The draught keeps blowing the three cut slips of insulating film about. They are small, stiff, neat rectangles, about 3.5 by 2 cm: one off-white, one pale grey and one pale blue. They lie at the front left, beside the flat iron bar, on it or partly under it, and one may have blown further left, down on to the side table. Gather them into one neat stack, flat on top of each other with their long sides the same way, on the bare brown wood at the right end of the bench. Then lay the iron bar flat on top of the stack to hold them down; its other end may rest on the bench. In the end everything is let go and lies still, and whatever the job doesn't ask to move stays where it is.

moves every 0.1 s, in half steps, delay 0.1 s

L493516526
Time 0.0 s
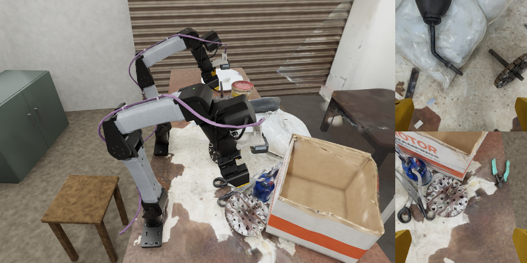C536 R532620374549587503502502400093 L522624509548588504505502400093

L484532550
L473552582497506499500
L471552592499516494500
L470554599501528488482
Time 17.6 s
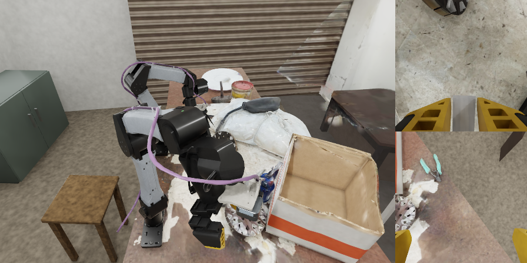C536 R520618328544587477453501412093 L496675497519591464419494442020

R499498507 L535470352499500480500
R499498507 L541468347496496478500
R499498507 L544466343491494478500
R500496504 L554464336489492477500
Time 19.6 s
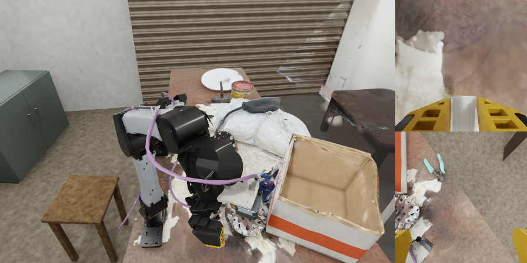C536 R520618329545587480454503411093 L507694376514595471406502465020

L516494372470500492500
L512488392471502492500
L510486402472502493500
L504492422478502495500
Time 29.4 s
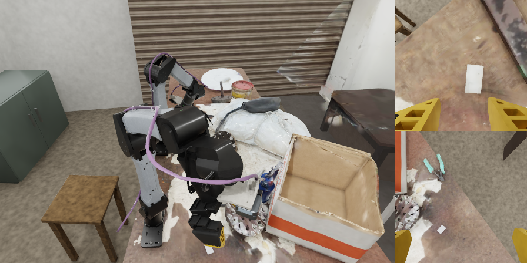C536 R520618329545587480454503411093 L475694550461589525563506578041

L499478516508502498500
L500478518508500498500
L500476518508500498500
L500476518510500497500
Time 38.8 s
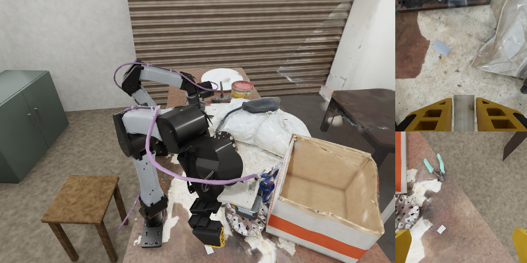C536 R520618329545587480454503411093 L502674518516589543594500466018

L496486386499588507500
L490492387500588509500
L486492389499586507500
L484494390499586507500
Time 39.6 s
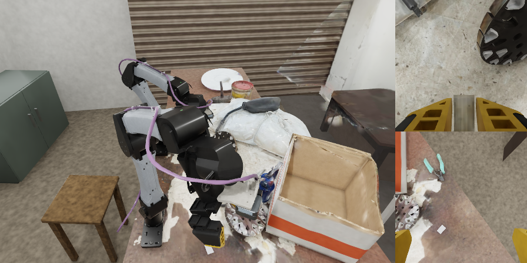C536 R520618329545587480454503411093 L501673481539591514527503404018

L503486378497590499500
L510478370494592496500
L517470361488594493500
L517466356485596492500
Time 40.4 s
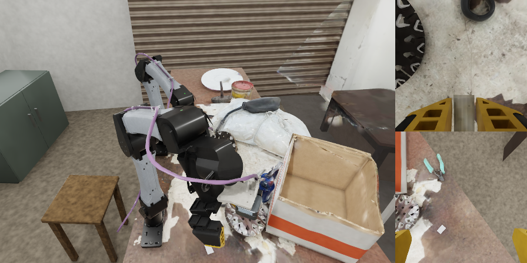C536 R520618329545587480454503411093 L500675448528595485441505419018

L510462351484602494500
L509462344484590494500
L508462338486576494500
L507464327486552494500
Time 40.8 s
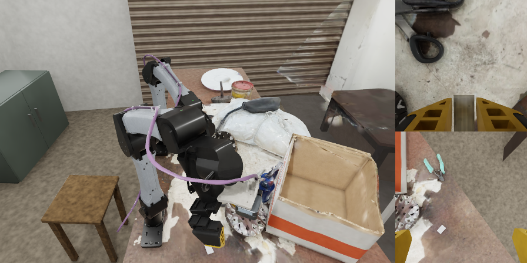C536 R520618329545587480454503411093 L503675428516595474412502452018

L510470324484532494500
L509484327485516496500
L510498333486508498500
L510516337488502497500
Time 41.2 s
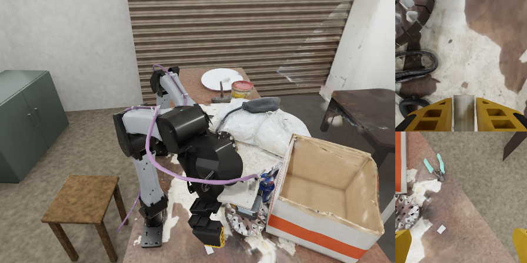C536 R520618329545587480454503411093 L506675402513594469405502469018

L511530344488500497500
L511540361488498497500
L513544376488496497500
L513538398487496495500
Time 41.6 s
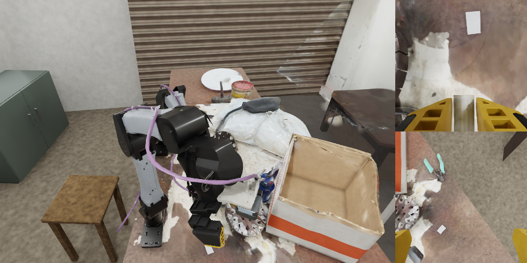C536 R520618329545587480454503411093 L507685380511594467404501471018

L512530410486496494500
L508518429486496494500
L507506437488496493500
L506492453488496493500
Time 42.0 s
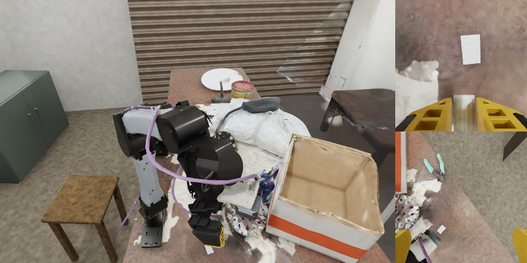C536 R520618329545587480454503411093 L508695370510594466404500470018

L506482462488498493500
L504478471490498494500
L504476471490498494500
L503478474490498494500
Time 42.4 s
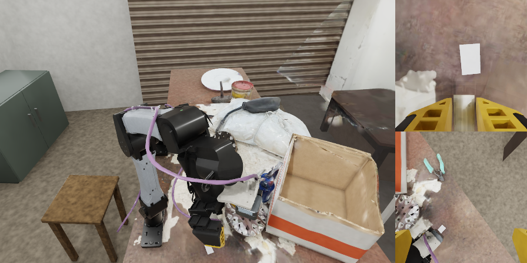C536 R520618329545587480454503411093 L509696368511593465405500470018

L503478474491498495500
L501480475491498495500
L501480475491498495500
L501480475491498495500
L501480475491498495500
L501480475491498495500
L502482477493500495500
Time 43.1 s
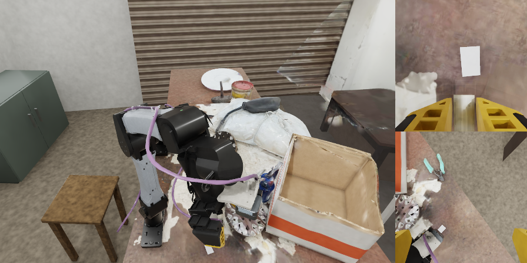C536 R520618329545587480454503411093 L509695367512593464405500469018

L501488484494500496500
L501496493
hold
hold
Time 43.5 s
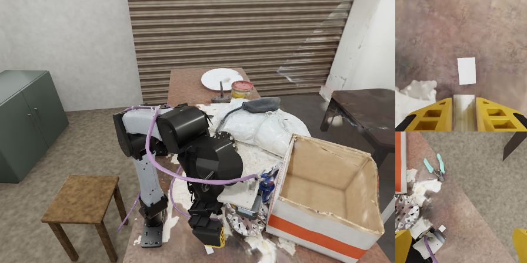C536 R520618329545587480454503411093 L509693364513591461405501470018

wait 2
L501504502
L502504504
L500504504
L500504504
L500504504
L500504504
L503512492500498500500
L505522478499494498500
L508528465496494497500
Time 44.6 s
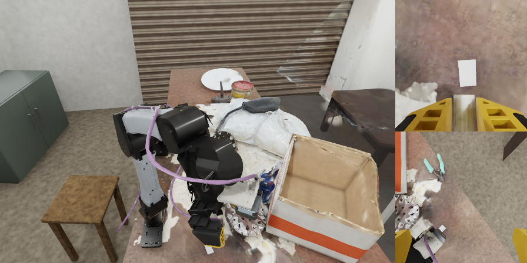C536 R520618329545587480454503411093 L509694364514591461405501469018

L509528458495492498500
L508518461494494496500
L509508464492494497500
L508500471492494497500
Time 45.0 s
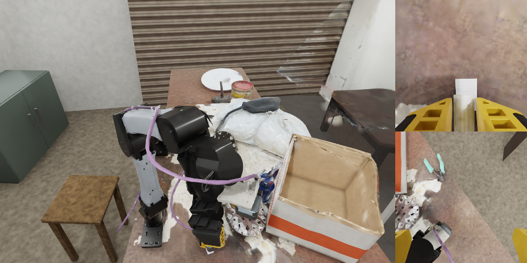C536 R520618329545587480454503411093 L510700358516590460406501466018

L507498477495496498500
L506498484
L504498489
hold
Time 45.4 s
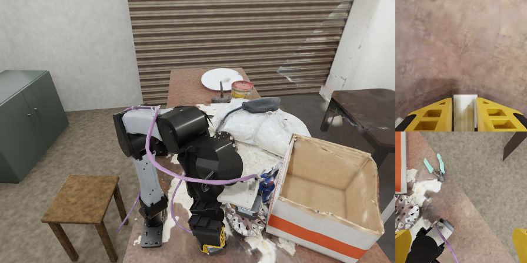C536 R520618329545587480454503411093 L511700355517589458407501464018

hold
hold
L499500498500500500519
L501502502500500500519
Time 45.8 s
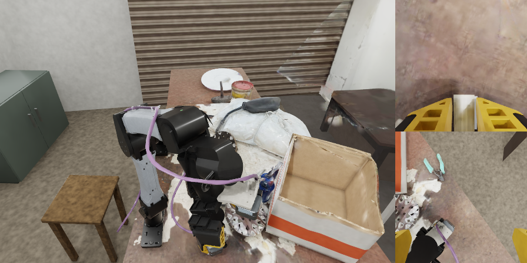C536 R520618329545587480454503411093 L511700355517589458407501464022

L499502503500500500512
hold
hold
hold
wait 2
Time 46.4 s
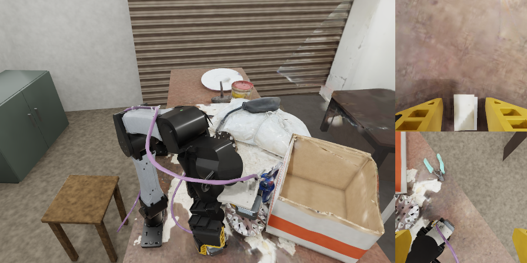C536 R520618329545587480454503411093 L511700355518589458407501464036

L499502503
hold
hold
hold
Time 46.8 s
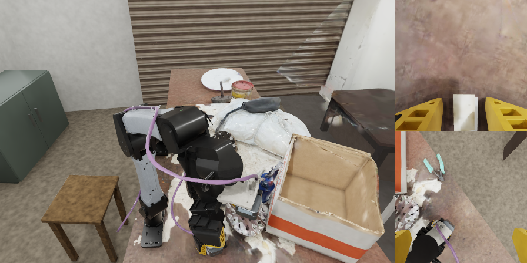C536 R520618329545587480454503411093 L511700355517589458407501464036

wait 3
L500478500497500499500
L500456500494500496500
L500428500489500496500
L502396499486500494500
L500368509486500494500
L500350518486500494500
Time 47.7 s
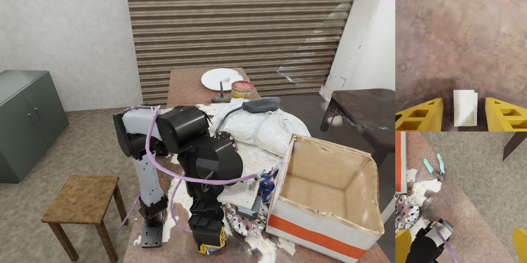C536 R520618329545587480454503411093 L511698356518589457407501464036

L494356561491498495500
L489374601
L486404640502492499500
L490414649497488499500
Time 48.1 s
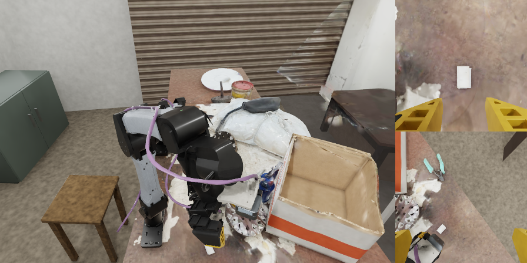C536 R520618329545587480454503411093 L508683365518588456407501464036

L501428653494482496500
L505436651491480495500
L503446648491480495500
L501456648491480495500
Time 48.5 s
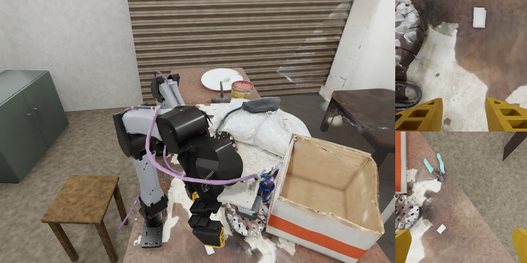C536 R520618329545587480454503411093 L504677392520590461410501457036

L501462648491480495500
L500468651493480495500
L498470652494480496500
L496474653496480495500
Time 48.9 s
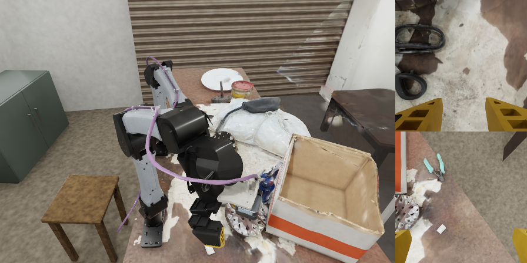C536 R520618329545587480454503411093 L502675418524590463415501448036

L492480657497482499505
L484488664503486501505
L478494669507490505500
L469500669506494508500
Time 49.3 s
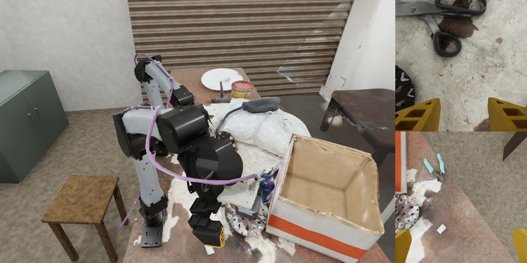C536 R520618329545587480454503411093 L504671442533588465424503435041

L464504669508496512500
L456508666507500514500
L453508659505502515500
L448510650503508516500
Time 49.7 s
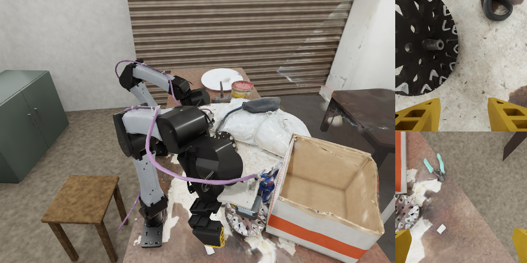C536 R520618329545587480454503411093 L505670472539588474436505424041

L446508640501514515500
L449504629497520512500
L459502622493528508500
L473498618490534503500
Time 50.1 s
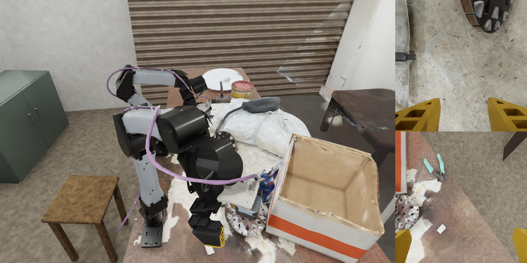C536 R520618329545587480454503411093 L501673502535592483446506416041

L483506615490540498500
L488512613491542491500
L493524595492540488500
L497534586494536487500
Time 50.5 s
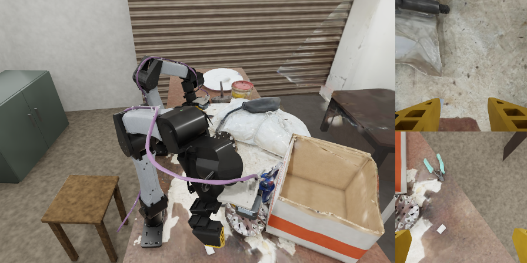C536 R520618329545587480454503411093 L498678526527594478440499420041

L505544560496530487500
L508546547497524486500
L510538529499518485500
L508530516498514487500
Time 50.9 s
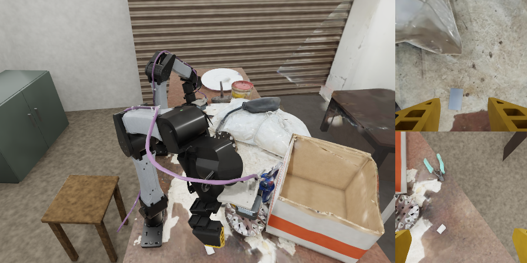C536 R520618329545587480454503411093 L497688537525593474431498427041

L506514504497508488500
L502506490492506493500
L498500483490504494500
L497498479487502495500
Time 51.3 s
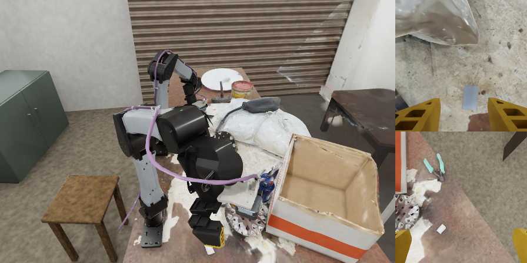C536 R520618329545587480454503411093 L498691541527593477428503430041

L496498478487502495500
L495498476485502496500
L495498476485502496500
L495498476485500496500
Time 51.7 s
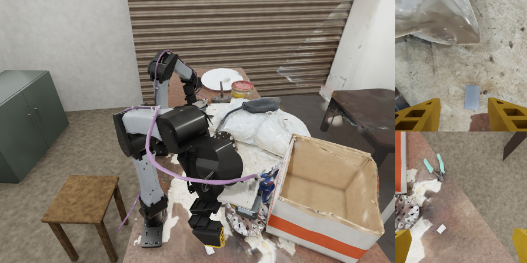C536 R520618329545587480454503411093 L499691541527593477428504431041

L495496476485500496500
L495496476485500496500
L495496476485500496500
L495496476485500496500
L495496476485500496500
L495496476488500497500
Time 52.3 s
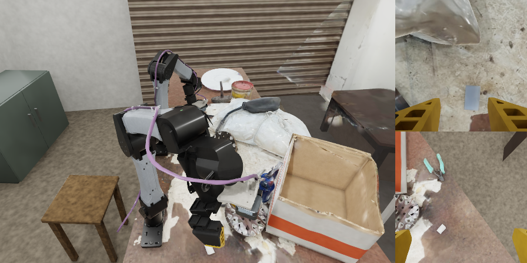C536 R520618329545587480454503411093 L499691541528593476428504431041

L495496476488502499500
L494498478489502501500
L493496481492500502500
L494496483492500502500
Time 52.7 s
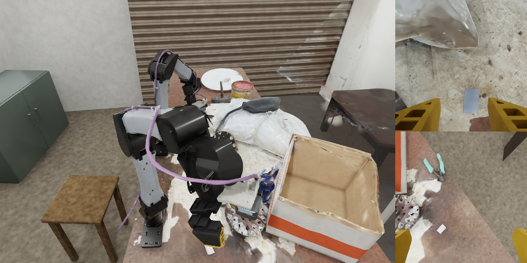C536 R520618329545587480454503411093 L499691541530592475428504431041

L492498484492500502500
L492496484493500503500
L492498484493500503500
L492498484493500503500
L492498484493500503500
L492498484493500503500
L492496484493500503500
L493498486493500503500
L495498489
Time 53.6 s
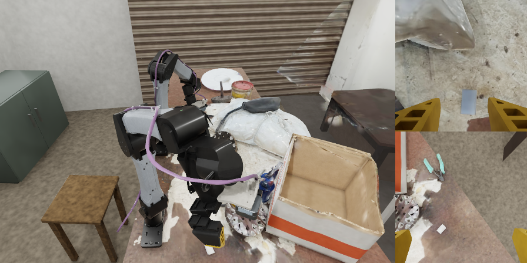C536 R520618329545587480454503411093 L498691540529592473428503431041

L497498493
L498498492
L499498494
L499498494
L499498494
L497498495
L497498495
L499498494
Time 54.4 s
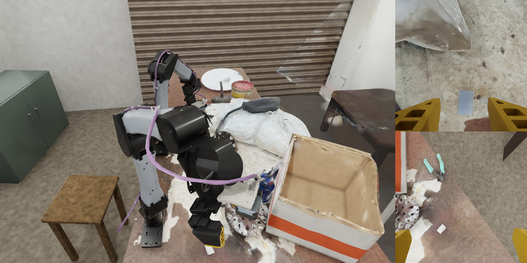C536 R520618329545587480454503411093 L498691539529592472428502431041

L500498496
hold
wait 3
L495514503496502497500
L490530507493506495500
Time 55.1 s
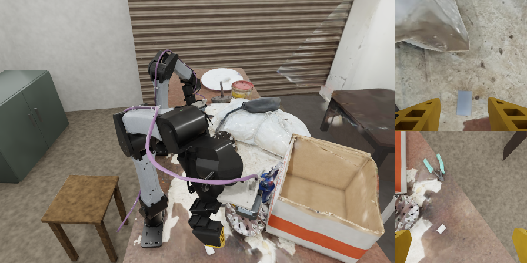C536 R520618329545587480454503411093 L498691539529591471428501431041

L486544511492508493500
L486550516494510492500
L494542519499510489500
L500536522505510488500
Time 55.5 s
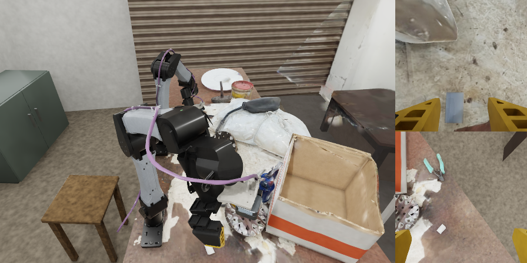C536 R520618329545587480454503411093 L495697538528588463426495432041

L504528522508506489500
L507526519509504491500
L507518519508502494500
L506514517508502494500
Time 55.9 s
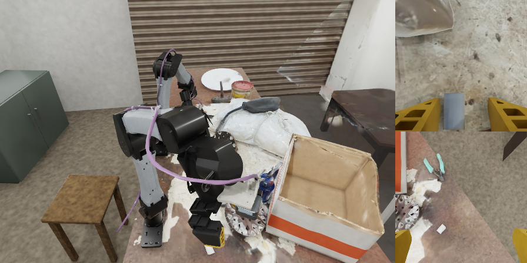C536 R520618329545587480454503411093 L494700539530587461425496434041

L506508517509502496500
L504506518509502496500
L504506518507500497500
L504506518507500497500
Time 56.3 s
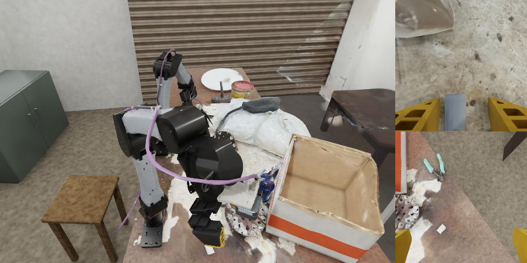C536 R520618329545587480454503411093 L494701539530587461424497435041

L504506518507500497500
L504506518507500497500
L504506518507500497500
L504506518507500497500
L504506518507500497500
L503506516508500498500
L504506513508500498500
L503506512506500499500
L501506511
